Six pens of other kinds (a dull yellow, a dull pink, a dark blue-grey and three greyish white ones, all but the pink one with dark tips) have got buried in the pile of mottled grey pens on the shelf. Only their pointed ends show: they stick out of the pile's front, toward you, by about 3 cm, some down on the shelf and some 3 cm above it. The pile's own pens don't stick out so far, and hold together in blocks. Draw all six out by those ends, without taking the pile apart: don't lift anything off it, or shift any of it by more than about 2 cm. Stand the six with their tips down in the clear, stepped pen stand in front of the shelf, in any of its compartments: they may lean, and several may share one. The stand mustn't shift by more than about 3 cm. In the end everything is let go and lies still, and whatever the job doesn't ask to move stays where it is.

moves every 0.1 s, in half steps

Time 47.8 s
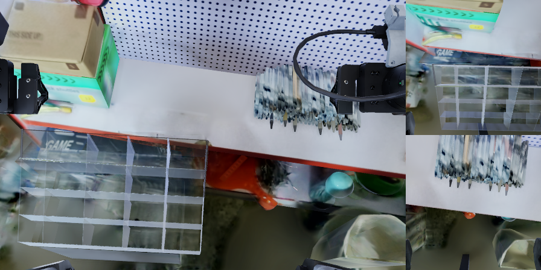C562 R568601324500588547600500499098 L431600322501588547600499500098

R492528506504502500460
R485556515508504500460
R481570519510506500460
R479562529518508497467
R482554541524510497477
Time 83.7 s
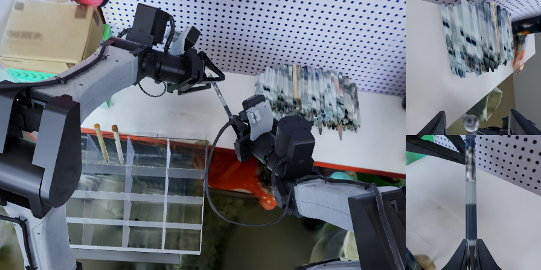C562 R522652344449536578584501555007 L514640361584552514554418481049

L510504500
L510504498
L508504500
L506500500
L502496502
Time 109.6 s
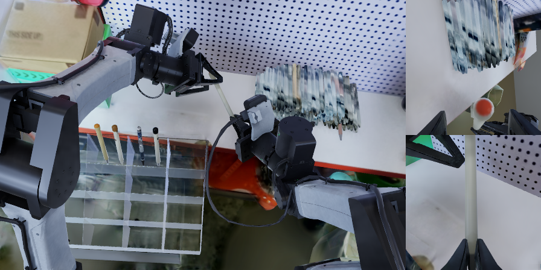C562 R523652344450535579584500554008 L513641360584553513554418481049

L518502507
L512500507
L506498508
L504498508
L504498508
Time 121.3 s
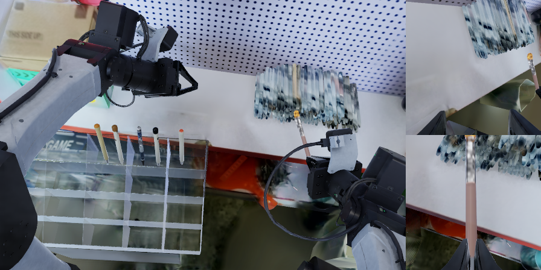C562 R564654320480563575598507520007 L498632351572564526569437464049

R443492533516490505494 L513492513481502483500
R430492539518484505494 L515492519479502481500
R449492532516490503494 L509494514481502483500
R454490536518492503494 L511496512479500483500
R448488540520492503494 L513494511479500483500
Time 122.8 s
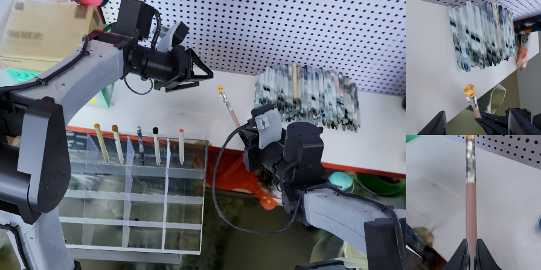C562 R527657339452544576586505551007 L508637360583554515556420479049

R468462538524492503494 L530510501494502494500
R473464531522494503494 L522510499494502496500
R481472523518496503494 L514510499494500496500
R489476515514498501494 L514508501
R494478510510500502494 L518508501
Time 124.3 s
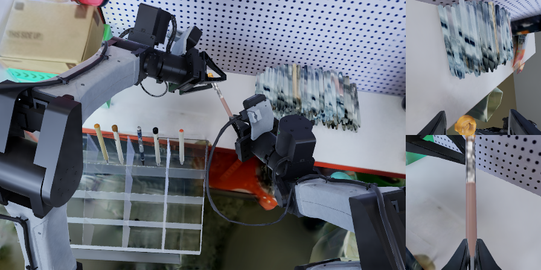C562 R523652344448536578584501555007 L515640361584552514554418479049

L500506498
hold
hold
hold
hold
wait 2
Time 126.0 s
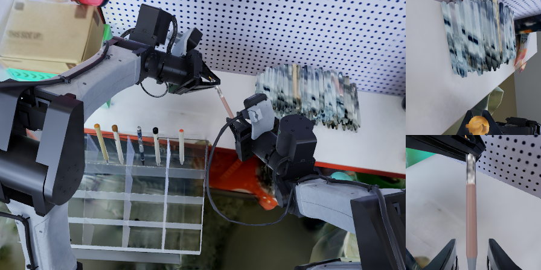C562 R523651344448534578584501555026 L515641361584553513554418481008

R526486459 L487482521
R543486438490510496500 L485460517514500509492
R555496429476520493500 L484444505527500521492
R565506431465528490500 L477440483535498530492
R575522436455536488500 L475426469544496536492
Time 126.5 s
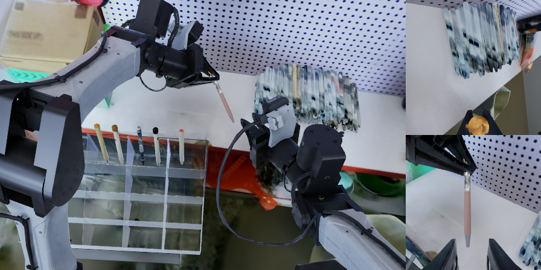C562 R529638335452530582586498551026 L514638362581557515559423477008

R588536446447540486500 L474420453550498538492
R590530452447542488500 L469434445550496540492
R594524454447542488500 L463464442548494542492
R592520452449540488500 L459482444546492544492
R566528461458528492500 L464492468536492534492
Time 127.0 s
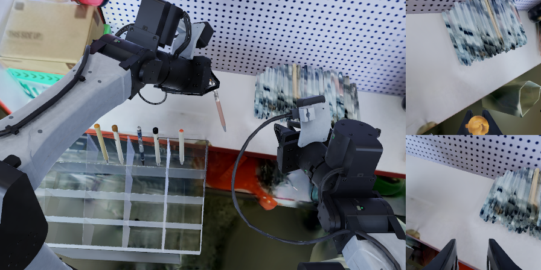C562 R546633329477549584597501526026 L512626347567567531573447456008

R564524463460528492500 L465486472538492532492
R568518463462528492500 L463488470542492532492
R555510471470524493500 L465490476535492526492
R537514478478514495500 L469480473541492526492
R515528481482506495500 L469478481543492524492
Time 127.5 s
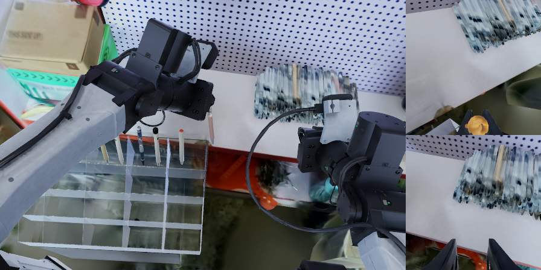C562 R556632325490561579599502512026 L509627338556572541580467449008

R507526486486502497500 L469486479539492524492
R506518492490502496500 L473486483535492518492
R506516494492502496500 L476484495531490513492
R504512496494502496500 L476490497527490511492
R504506498 L480486499524492507492
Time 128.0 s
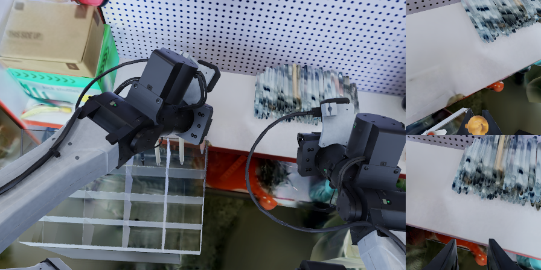C562 R557635323490564576599501511026 L507629332548573549582482446008

R504502500 L482484499522492505492
L482484499522492505492
L484484499522494503492
L484484499520494503492
L484482505518494503492
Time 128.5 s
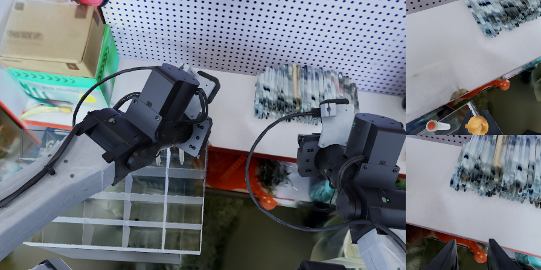C562 R557636323491565575599501511026 L506631328546572552583487445008

L486480509518492501492
L487480513516492499492
L488480511514494499492
L489478513514494497492
L489478513514494497492
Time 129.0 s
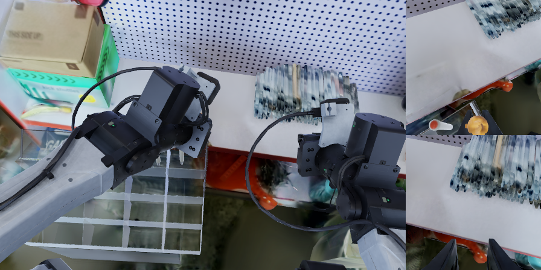C562 R557635323491565575599501511026 L505630328545571555583490446008

L490482510512494497492
L492488508508496500492
L496496506
hold
hold
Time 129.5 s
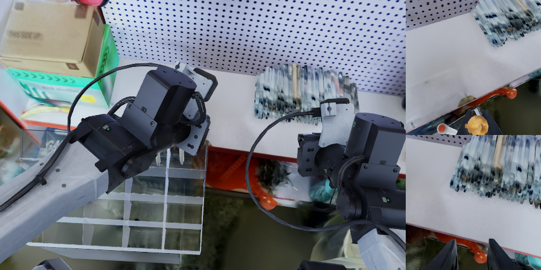C562 R557635323491565575599501511026 L504628330544568559584492447008

hold
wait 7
L500532498
L500562498
L500576498
L506576504
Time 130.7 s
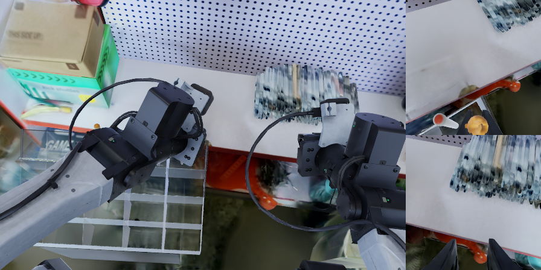C562 R557635323491565575599501511026 L503638328542570557584493447008

L513570511506500496492
L513566513506500494492
L513558515506500494492
L513548515508500494492
L515530515508500494492
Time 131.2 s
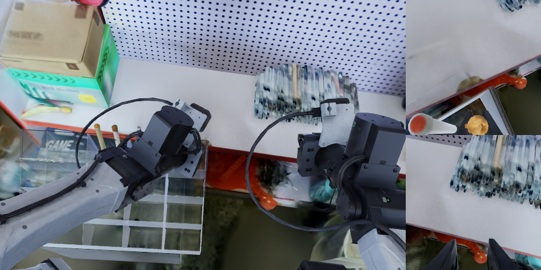C562 R557635323491565575599501511026 L503652328542571557585493447008

L513518513506500494492
L511502514506500494520
L508500510504500496520
L506504506500500498516
L504508502
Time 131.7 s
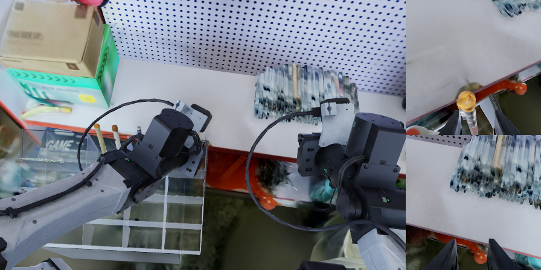C562 R557635324491565575599501511026 L504653329544568559584492447026

L502508502
L504508502
L491464486
L479418471
L456378460
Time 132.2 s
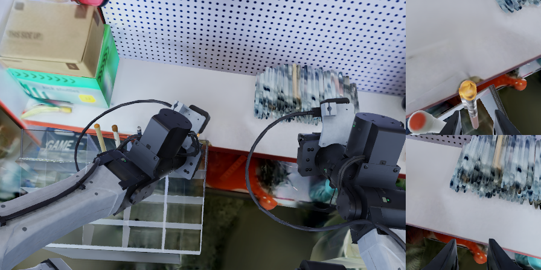C562 R557635324491565575599501511026 L502649327543568559584492447027

L442354459
L412382460
L384424461490500508500
L392468465486502511500
L422488468486508509500
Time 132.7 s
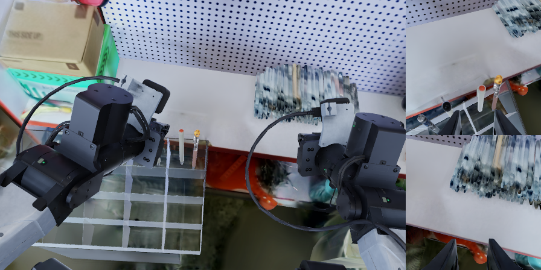C562 R557635324491565575599501511026 L484627324542565564587492451027

L455494470488512505500
L469490477492512502500
L477480481498510500500
L481474485502508498500
L483472487502508498500
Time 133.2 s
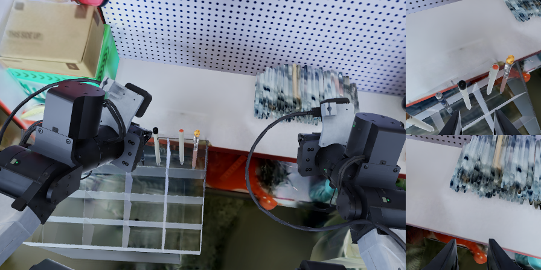C562 R557635324491565575599501511026 L477628322541569560586492449027

L485472489502506498500
L486474491502506498500
L486474491502506496500
L490474490502504496500
L496476490502504496500
